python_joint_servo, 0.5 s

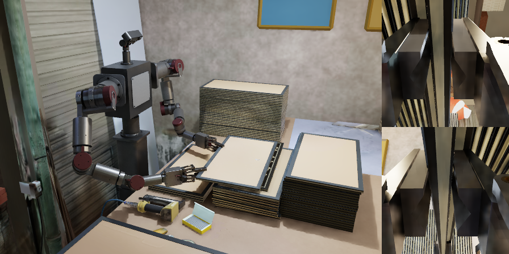R joints 100 -58 -117 -71 7 -26 120, 476 -223 138, 77 64 0, 0 0 -100, 11. L joints 79 93 -38 -70 -80 -42 -23, 484 94 139, 89 -45 1, -1 0 100, 12. Camera 935 -1678 932, -32 88 -34, 94 34 0
right.servo_j([1.748, -1.005, -2.035, -1.238, 0.124, -0.460, 2.095])
right.gripper.move(0.011)
left.servo_j([1.385, 1.626, -0.667, -1.224, -1.403, -0.732, -0.398])
left.gripper.move(0.012)

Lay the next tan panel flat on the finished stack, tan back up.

right.servo_j([1.776, -1.031, -2.029, -1.204, 0.117, -0.459, 2.083])
right.gripper.move(0.000)
left.servo_j([1.336, 1.610, -0.669, -1.184, -1.403, -0.712, -0.448])
left.gripper.move(0.000)
